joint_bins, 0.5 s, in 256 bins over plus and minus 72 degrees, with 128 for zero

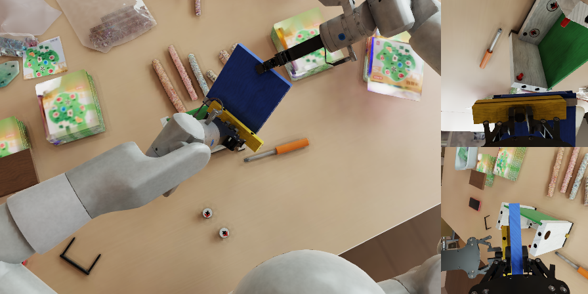R joints 91 59 -92 -82 126 63 12, 487 -151 325, 14 78 -61, 35 -62 -71, 15. L joints -99 30 100 -106 66 -50 -21, 403 -46 262, 25 -45 -86, 88 47 1, 16. Camera 130 64 1126, 27 -9 -96, -32 -95 0

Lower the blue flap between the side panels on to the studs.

128 128 128 128 128 128 128 0 126 129 131 133 135 128 139 61
